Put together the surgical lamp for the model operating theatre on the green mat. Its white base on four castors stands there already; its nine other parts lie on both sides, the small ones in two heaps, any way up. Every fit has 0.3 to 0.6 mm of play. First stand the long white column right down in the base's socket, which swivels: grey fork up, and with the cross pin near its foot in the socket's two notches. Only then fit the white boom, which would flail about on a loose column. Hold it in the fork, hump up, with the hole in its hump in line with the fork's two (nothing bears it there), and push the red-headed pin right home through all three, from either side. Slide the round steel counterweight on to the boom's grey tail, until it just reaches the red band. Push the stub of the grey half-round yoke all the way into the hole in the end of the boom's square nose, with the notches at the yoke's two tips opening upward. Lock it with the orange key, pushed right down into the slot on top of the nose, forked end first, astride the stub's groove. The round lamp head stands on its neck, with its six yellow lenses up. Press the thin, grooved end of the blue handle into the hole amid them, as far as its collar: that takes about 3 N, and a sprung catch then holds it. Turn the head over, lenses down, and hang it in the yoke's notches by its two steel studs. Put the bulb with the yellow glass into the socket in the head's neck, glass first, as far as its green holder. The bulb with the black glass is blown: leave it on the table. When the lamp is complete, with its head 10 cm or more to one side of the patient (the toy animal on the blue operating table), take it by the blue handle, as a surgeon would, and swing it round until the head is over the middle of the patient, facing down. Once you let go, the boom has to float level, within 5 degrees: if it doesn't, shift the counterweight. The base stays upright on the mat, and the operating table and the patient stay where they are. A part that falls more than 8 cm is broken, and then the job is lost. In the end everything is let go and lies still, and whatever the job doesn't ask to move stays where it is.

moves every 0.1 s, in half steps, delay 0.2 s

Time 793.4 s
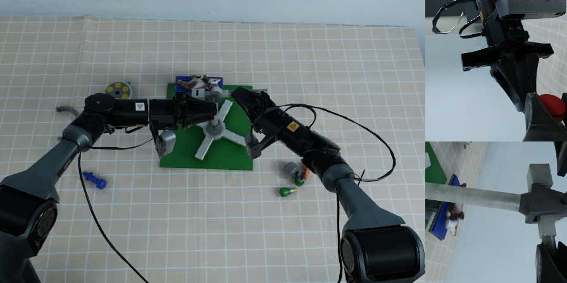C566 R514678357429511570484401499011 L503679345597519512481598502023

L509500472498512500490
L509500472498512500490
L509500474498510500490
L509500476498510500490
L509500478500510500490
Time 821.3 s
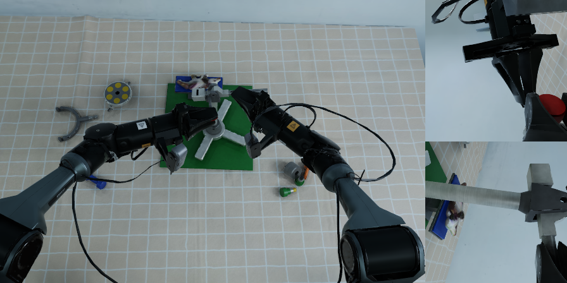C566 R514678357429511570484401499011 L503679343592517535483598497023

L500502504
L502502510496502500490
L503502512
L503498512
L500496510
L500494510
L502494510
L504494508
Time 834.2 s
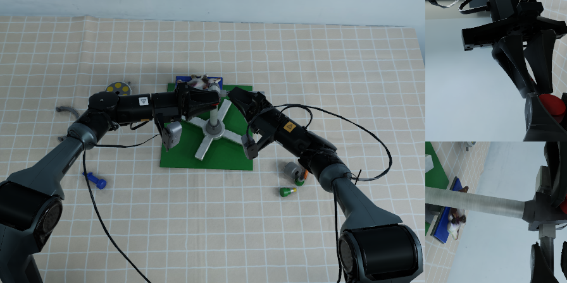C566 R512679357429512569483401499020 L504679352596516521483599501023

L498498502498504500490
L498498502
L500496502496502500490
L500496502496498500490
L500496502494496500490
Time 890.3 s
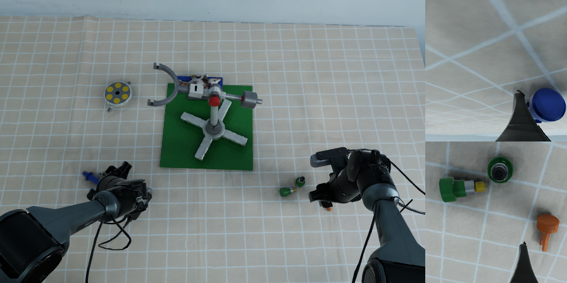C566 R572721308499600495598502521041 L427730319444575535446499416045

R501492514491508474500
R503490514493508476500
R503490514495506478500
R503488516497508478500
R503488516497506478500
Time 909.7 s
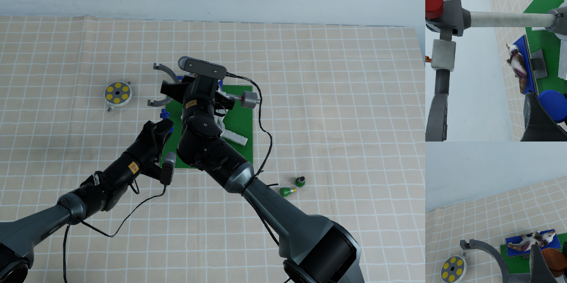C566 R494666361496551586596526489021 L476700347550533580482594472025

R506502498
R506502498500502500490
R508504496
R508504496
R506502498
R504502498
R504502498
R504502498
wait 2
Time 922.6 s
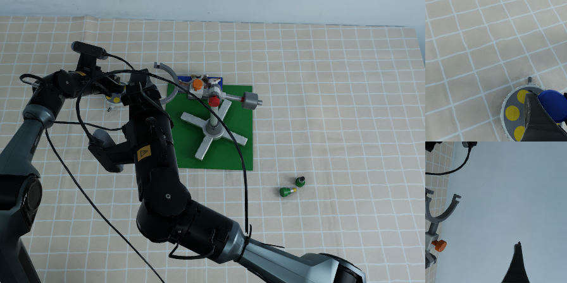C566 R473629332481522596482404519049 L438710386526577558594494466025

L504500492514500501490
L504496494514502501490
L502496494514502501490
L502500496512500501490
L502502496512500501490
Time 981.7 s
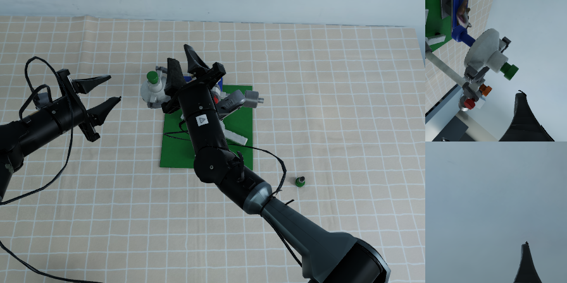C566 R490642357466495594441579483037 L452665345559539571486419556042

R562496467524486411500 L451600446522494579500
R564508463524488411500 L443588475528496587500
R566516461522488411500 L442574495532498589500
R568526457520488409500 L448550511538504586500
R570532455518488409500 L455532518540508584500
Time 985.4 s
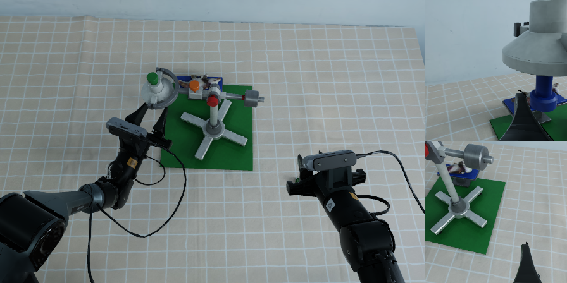C566 R551675318485559580598501518037 L471696359538501593593501462042

L511508515
L509508516
L509508516
L507508516
L505508514
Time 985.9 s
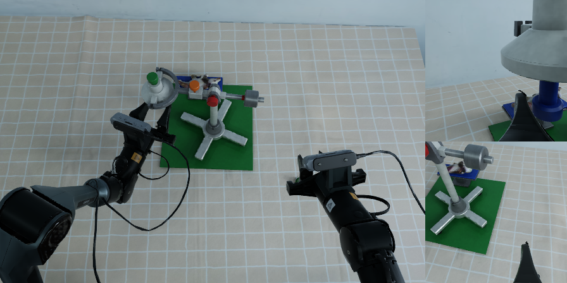C566 R551675318485559580598501518037 L473696363538499593593501462042

L502508508
L502510504
L500510502496500502495
L500510500496500502495
L500508500496500502495
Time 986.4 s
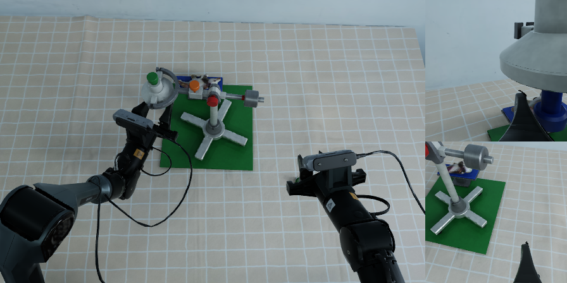C566 R551675318485559580598501518037 L474696364538499593593501462041

L500508500496500502495
L500508500496500502495
L500504500498500500495
L500502500498500500495
L498500500500500500495
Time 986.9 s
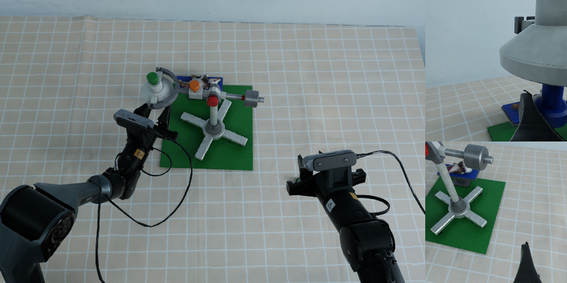C566 R551675318485559580598501518037 L474698364538501593593501462032

L500500500500500500495
L500498500500500500495
L500498500500500500495
L500498500500500500495
L500498500500500500495
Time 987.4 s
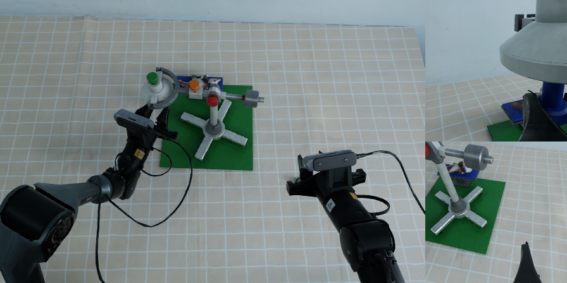C566 R551675318485559580598501518037 L474698364538502593593501462026

L500498500500500500508
hold
hold
hold
L503496522502508500500
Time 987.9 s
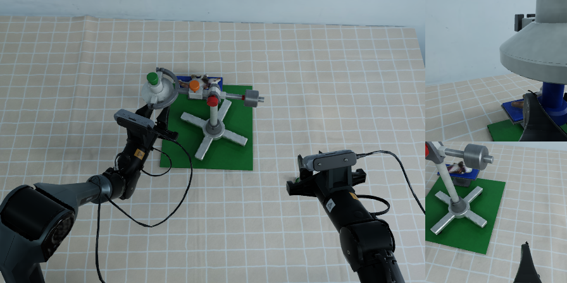C566 R551675318485559580598501518037 L474698365538502592592501462026

L508494546502518500500
L517494567500528500500
L528502575498534500500
L540506572496536500500
L549508568496536500500
L557508559496536498500
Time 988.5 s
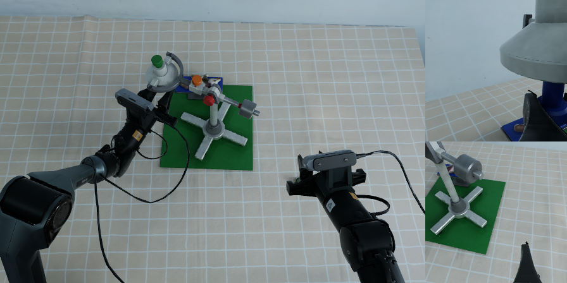C566 R551675318485559580598501518037 L478695377554500584584503446026

L556508549494532498500
L542510532494522498500
L537510522494518500500
L533510518496516500500
L529510517496514500500
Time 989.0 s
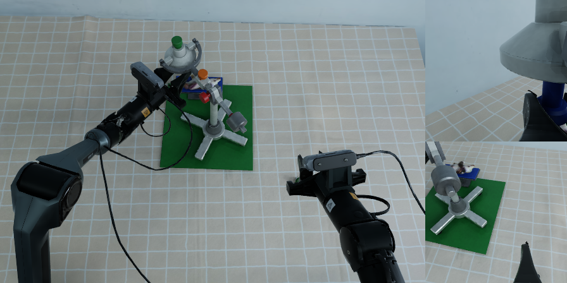C566 R551675318485559580598501518037 L488695386569500572572502431026

L527510513496512498500
L524510509496510498500
L520508507496508498500
L518508505496506498500
L516508505496506498500
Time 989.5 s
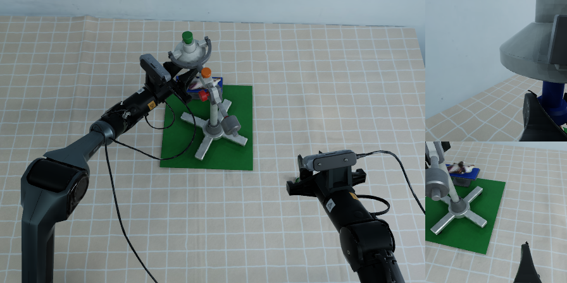C566 R551675318485559580598501518037 L494696388575500566566503425026

L516508507496506498500
L518510507496506498500
L512510503494504498500
L508510502494502498500
L504510500
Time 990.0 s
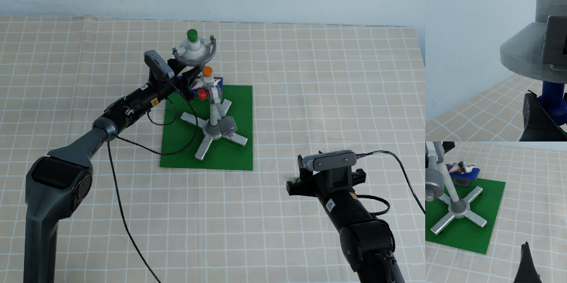C566 R551675318485559580598501518037 L496696389578500563563503422026

L504508502
L504508502
L504508500
L502508500
L500506500
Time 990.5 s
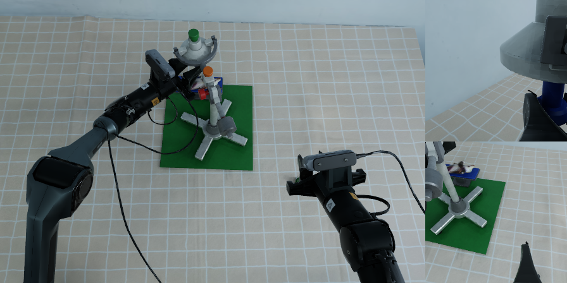C566 R551675318485559580598501518037 L496696389578501563563502422026

L500504500
hold
hold
hold
L498502502500500500522
L496502502500500500522
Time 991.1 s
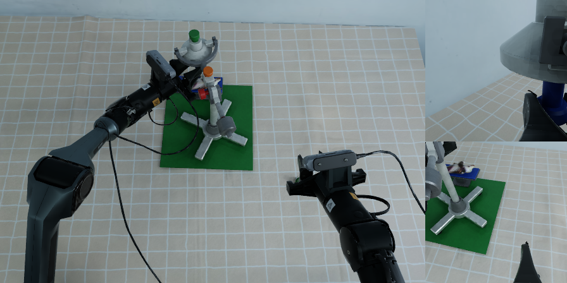C566 R551675318485559580598501518037 L497696389578501563563501422026

L480500491500500500512
L465496478
L454496464
L448484462508500498500
L452476466510500498500
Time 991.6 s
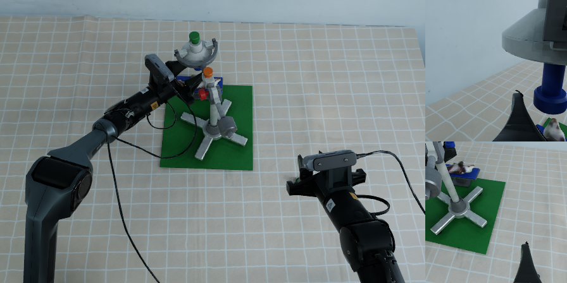C566 R551675318485559580598501518037 L493700386578505563563498422047

L469474477510502498500
L477476479508502498500
L479478479508502500500
L481480477508502500500
L481480481508502500500
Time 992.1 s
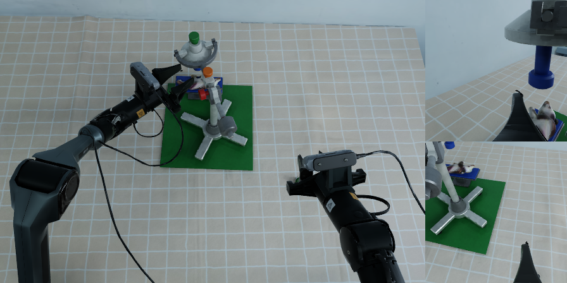C566 R551675318485559580598501518037 L486700382577504563563498423047

L483480483508502500500
L483480483508502500500
L483480483508504500500
L485482483508504500500
L489482487508504500500
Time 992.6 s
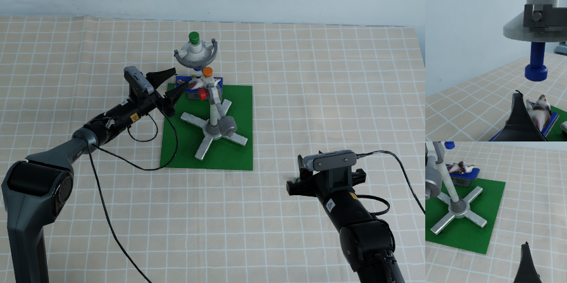C566 R551675318485559580598501518037 L483699379577504564564498423047

L495482488508504500500
L500482490508504500500
L500482490508504500500
L500482490508504500500
L500482492508502500500
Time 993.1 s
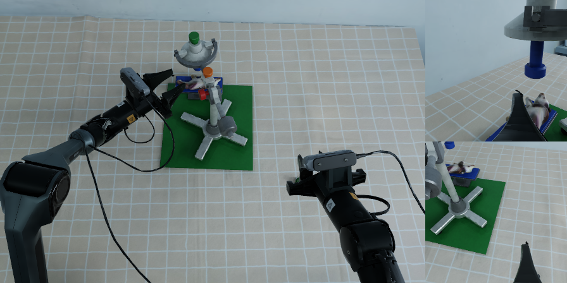C566 R551675318485559580598501518037 L482699379577504563563498423047

L500484494506502500500
L500490496
L500496498
hold
hold
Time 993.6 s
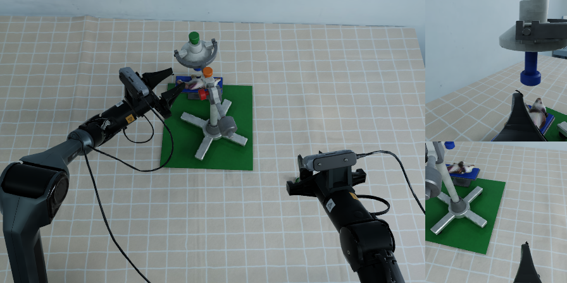C566 R551675318485559580598501518037 L482697378578501562562500422047

hold
hold
hold
hold
hold
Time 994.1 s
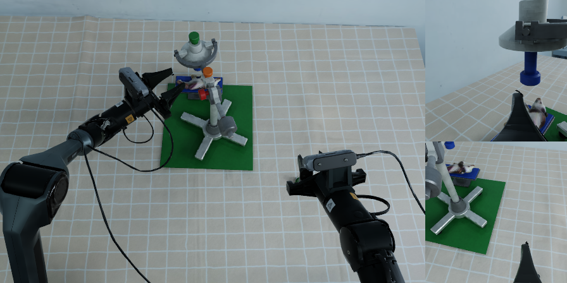C566 R551675318485559580598501518037 L482697378578501562562500422047

hold
hold
hold
hold
hold
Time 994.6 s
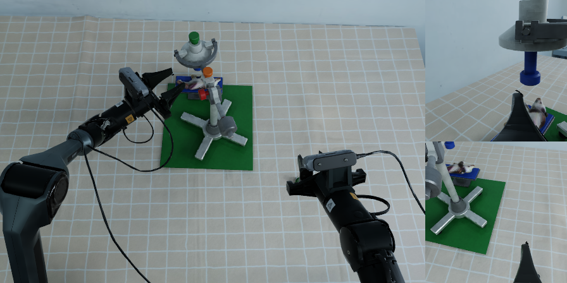C566 R551675318485559580598501518037 L482697378578501562562500422047

hold
hold
hold
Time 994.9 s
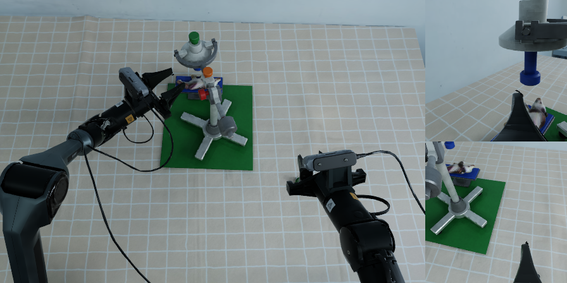C566 R551675318485559580598501518037 L482697378578501562562500422047

hold
hold
hold
hold
hold
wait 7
done
